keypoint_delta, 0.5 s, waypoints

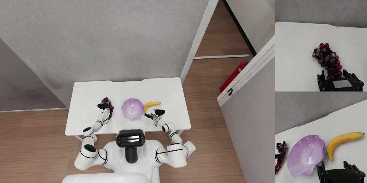R 87 1384 550, -37 70 61, 91 40 9, 63. L -309 1438 640, -8 76 64, 99 -3 15, 63. Camera 1468, -1 87 50, 100 1 0

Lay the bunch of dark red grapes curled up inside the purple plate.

R500500500500501500500501500 L503512504500501499500502499
